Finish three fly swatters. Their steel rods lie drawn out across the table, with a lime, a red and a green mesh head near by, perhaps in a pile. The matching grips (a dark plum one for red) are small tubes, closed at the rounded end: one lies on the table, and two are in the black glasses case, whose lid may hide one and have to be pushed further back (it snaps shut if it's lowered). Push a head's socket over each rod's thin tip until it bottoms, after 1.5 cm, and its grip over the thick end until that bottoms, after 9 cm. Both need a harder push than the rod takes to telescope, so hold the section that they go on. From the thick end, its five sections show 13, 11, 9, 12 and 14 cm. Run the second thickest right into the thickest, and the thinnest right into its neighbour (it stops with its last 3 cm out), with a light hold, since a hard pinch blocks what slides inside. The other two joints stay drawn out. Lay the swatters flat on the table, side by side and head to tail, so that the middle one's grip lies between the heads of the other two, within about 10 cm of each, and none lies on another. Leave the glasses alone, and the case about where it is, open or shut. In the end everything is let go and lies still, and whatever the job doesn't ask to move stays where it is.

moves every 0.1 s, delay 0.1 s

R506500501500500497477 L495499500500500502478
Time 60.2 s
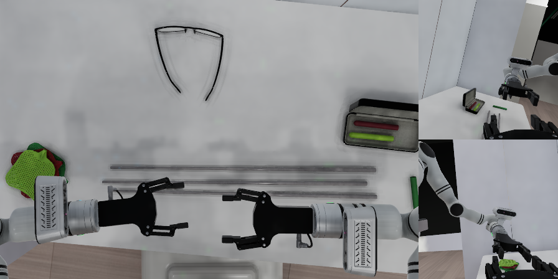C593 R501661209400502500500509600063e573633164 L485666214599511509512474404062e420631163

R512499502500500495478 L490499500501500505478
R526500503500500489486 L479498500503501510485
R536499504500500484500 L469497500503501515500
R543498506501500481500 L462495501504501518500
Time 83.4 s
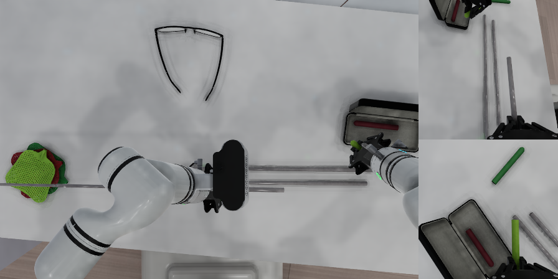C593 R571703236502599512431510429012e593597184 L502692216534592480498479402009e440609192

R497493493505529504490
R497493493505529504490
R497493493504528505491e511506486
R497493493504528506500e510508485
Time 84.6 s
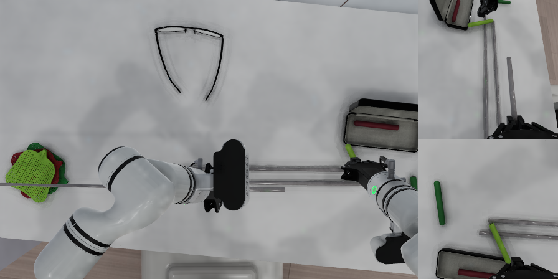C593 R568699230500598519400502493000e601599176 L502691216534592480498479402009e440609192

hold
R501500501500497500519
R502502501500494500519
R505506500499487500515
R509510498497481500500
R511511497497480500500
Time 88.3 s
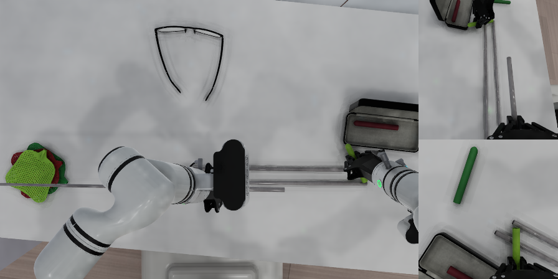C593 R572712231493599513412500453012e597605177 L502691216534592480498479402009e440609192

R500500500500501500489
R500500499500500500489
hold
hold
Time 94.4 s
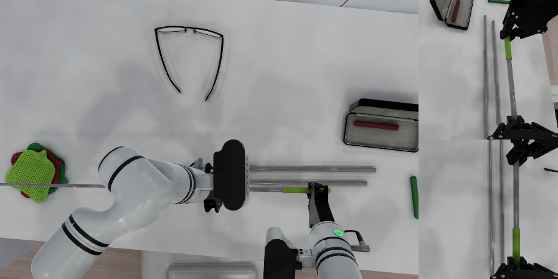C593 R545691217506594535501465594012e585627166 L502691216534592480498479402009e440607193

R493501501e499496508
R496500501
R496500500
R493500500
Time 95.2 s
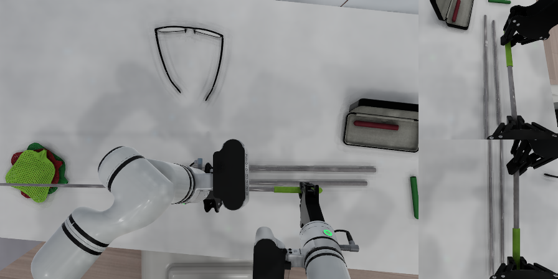C593 R541691217506594535501465594012e582626169 L502691216534592480499479402009e440607193

hold
R498500500
R496500500
R491500501
R487500501
R483500501
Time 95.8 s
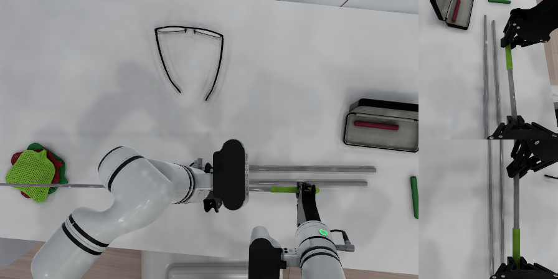C593 R539691217507594535501465594012e580627170 L502691216534592480499479402009e440607193

R483500501
R483500501e490497511
R479499501e490496512
R476499502501498502500 L503499500
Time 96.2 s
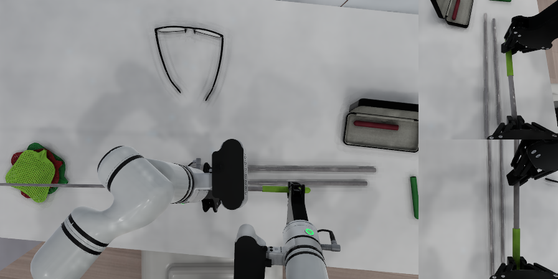C593 R535691217510593534502465594012e575627173 L501692217533592480499479402009e440607193

R472499502501498503500 L505498499
R470498502501497504500 L508497499
R467498502501497505500e488495512 L510497499500500497492
R469499501500497505500e490493513 L513496499500500496492
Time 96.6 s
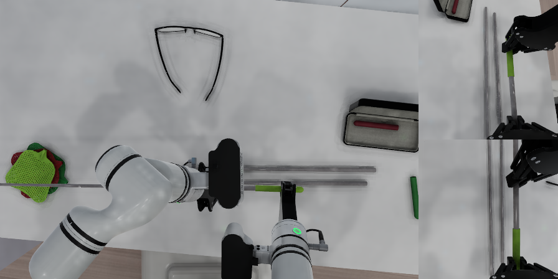C593 R532692218512593535502465594012e571626176 L498693217531593480499479402009e439607193

R469498502500496506500 L514495499500500496492
R469498502501497506500 L515495499500499496492
R469499501501497506500 L515495499500499496492
R470498501501496506500e493495508 L515494499500500496492
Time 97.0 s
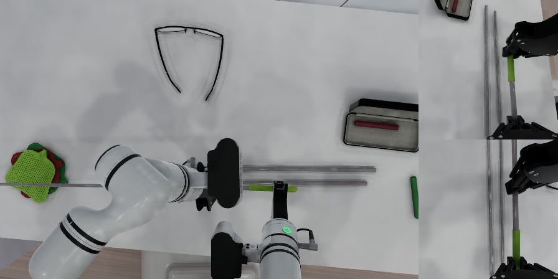C593 R528692218513593534502465594012e568625179 L498693217530593480499479402009e439607193

R471498501501496506500e494493509 L516494498500500495492
R473498502500497505500 L516495499500500495492
R477499501500498504500 L514496499500499496492
R482500500500498503500 L508497498
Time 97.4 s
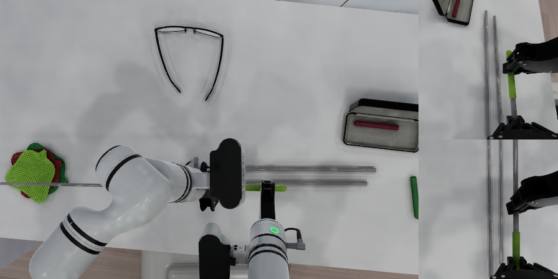C593 R522691218510593535501465594012e565623181 L500692217532592480499479402009e439607193

R484500500500499503500 L507498498
R487499500 L505499499
R487499500500499503500e498493507 L505498499
R488499500501498503500e500493506 L505498499
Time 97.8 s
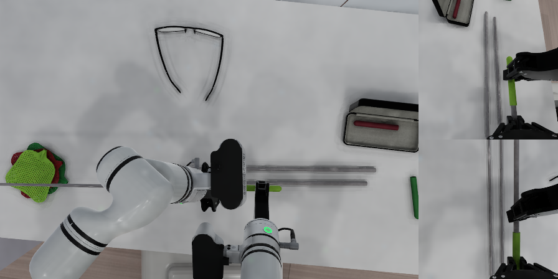C593 R520691218510593534502465594012e563623182 L500692217533592480499479402009e439608193

R488499501501498503500 L506498499
R488499501500498503500 L506498500
R488498501500498503500 L506498500
R488498500500498504500 L506498499
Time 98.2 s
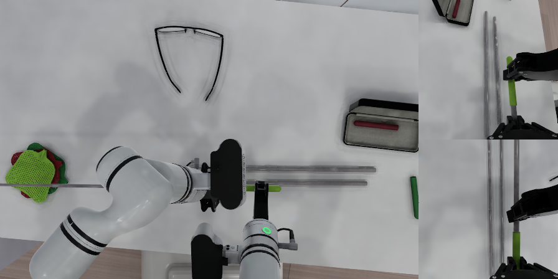C593 R520692218510593535501465594012e563621183 L500692217533592480499479402009e439608193

R488499500501498504500 L506498499
R488499500501498504500 L506498499
R488499500500498503500 L506498499
R488499501500499503500 L506498500
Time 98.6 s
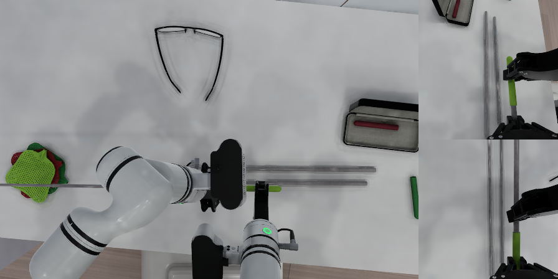C593 R520691218510593535501465594012e563621183 L500692217533592480499479402009e439608193

R488499501500499503500 L506498500
R488499500500498504500 L506498499
R487498500500498504500 L506498499
R485498500501498504500 L506498499
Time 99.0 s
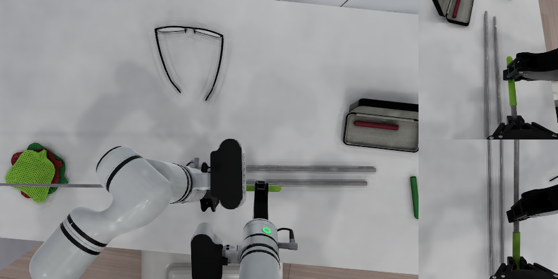C593 R520692218510593535501465594012e562621184 L500692217533592480499479402009e439608193

R482499501501498503500 L506498499
R482499501500498503500e494494506 L506498499
R482498501500498504500e497493507 L507497499
R483498501501498505500 L508497500
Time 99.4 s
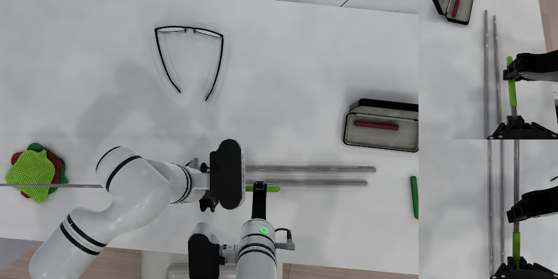C593 R519692218511593534501465594012e561621184 L500692216532592480499479402009e439608193

R483498501501498505500 L508497500
R483498501501498505500 L508497500
R483498501501498505500 L508497499
R483498501501497505500 L508497499
R483498501501497505500 L508497500
R484498501500498505500 L508497500
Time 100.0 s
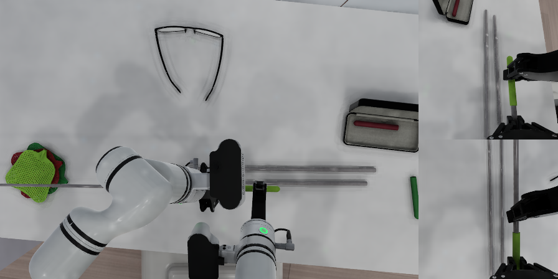C593 R519692218511593535502465594012e561620185 L500692216532593480499479402009e439608193

R484499501500498505500 L508497500
R484499501501498505500 L509497500
R484499501501498505500 L509497499
R485499500500498504500 L509497499500500498518
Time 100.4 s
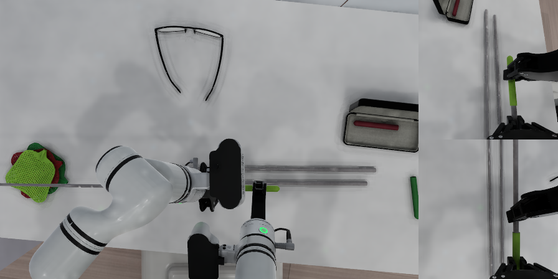C593 R519692218511593535502465594012e561620185 L499692217532593480499479402009e439607193

R486499500500498504500 L509497499500500498518
R492499500500498504500 L507497499500500498514
R506500499 L497501500
R511500499 L495501501
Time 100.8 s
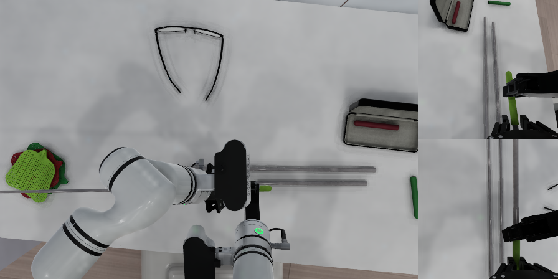C593 R516691218506593535501465594012e562620185 L503691216535592480498479402025e440608193

R511501499 L494501501
R518501499e518495499 L489501501
R525501499e525495497 L485500501
R535502499 L480501502
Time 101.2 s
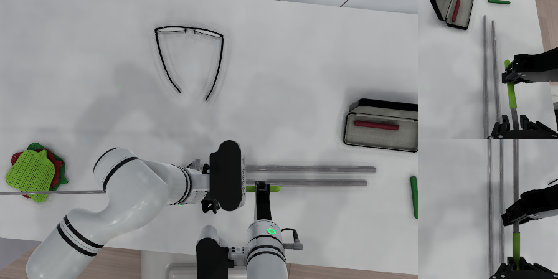C593 R521691218506594535501465594012e568619184 L500691216535591480499479402025e437608193

R540503498 L478501502
R540502498 L479501501
R538502498 L482501501
R527501498 L488500500
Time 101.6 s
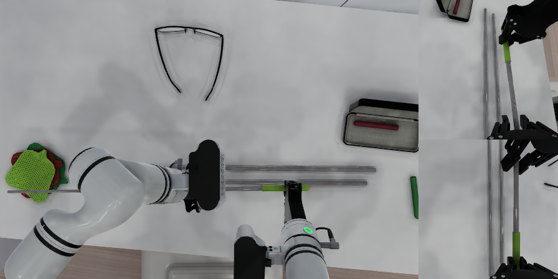C593 R535692218506593535501465594012e581617180 L493692216535592480499479402025e432609192

R519501499 L491500500
R507500500 L496500500
R503500499 L497500500
hold
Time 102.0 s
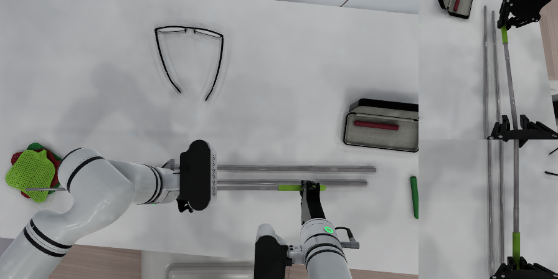C593 R542692218506594535501465594012e588615178 L490692216535592480499479402025e429609191

hold
hold
hold
L499500499500499500475
L500500499500498501475
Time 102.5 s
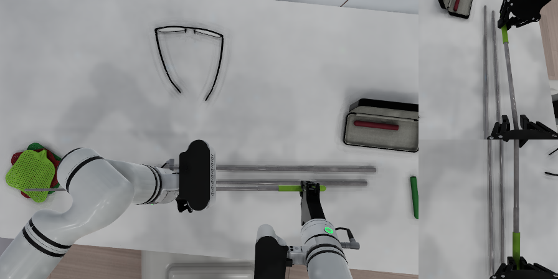C593 R542692218506594535501465594012e588615177 L490691216535592480499479402020e429609191

L499501500500499501486
L499501501500500500494
L500500500500499500494
L500500500500499500494
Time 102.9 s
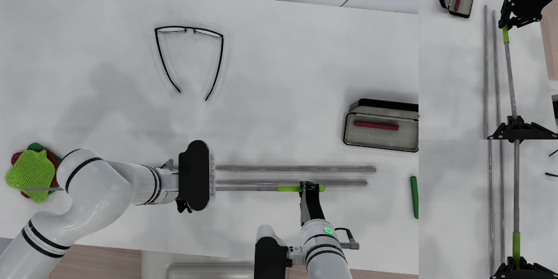C593 R542692218506594535501465594012e588615177 L490692216535592480500479402007e429609191

hold
hold
hold
R497500501
R493500501
